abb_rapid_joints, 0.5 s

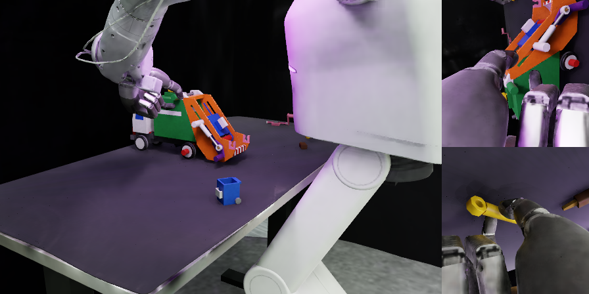R joints 71 -93 -36 118 -96 -33 -34, 246 -383 17, 16 21 -96, -78 62 1, 10, tips -35 -86 194, -33 -102 194, -18 -75 99, 1 -78 91, 19 -87 80. L joints 106 -58 -35 89 -29 28 -3, 426 151 184, -42 -80 -42, 73 -2 -68, 26, tips -43 78 196, -41 112 196, -17 75 101, 3 76 93, 21 82 84. Camera -227 922 338, 54 -80 -26, -83 -56 0
T_ROB_R: MoveAbsJ [71.0,-93.3,-36.2,118.1,-96.3,-33.2,-34.4], vmax, fine, tool0;
T_ROB_R: g_MoveTo 9.6;
T_ROB_R: Set_thumb [-35.3,-86.1,194.3];
T_ROB_R: Set_index [-32.7,-102.2,193.5];
T_ROB_R: Set_middle [-17.5,-74.8,99.2];
T_ROB_R: Set_ring [1.1,-78.5,90.6];
T_ROB_R: Set_little [19.3,-86.8,80.1];
T_ROB_L: MoveAbsJ [106.1,-58.4,-34.6,89.3,-28.6,27.6,-2.9], vmax, fine, tool0;
T_ROB_L: g_MoveTo 25.6;
T_ROB_L: Set_thumb [-43.1,78.5,196.3];
T_ROB_L: Set_index [-41.1,111.5,196.3];
T_ROB_L: Set_middle [-16.6,74.7,100.7];
T_ROB_L: Set_ring [2.8,75.5,92.7];
T_ROB_L: Set_little [20.6,82.5,84.1];

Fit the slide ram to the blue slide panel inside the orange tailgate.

T_ROB_R: MoveAbsJ [72.0,-96.9,-34.4,121.5,-95.9,-29.7,-33.5], vmax, fine, tool0;
T_ROB_R: g_MoveTo 0.0;
T_ROB_R: Set_thumb [-35.4,-85.8,194.4];
T_ROB_R: Set_index [-32.5,-101.7,193.3];
T_ROB_L: MoveAbsJ [104.4,-56.7,-34.4,89.1,-29.8,30.0,1.4], vmax, fine, tool0;
T_ROB_L: g_MoveTo 27.8;
T_ROB_L: Set_thumb [-42.8,79.1,196.0];
T_ROB_L: Set_index [-40.8,110.6,196.0];
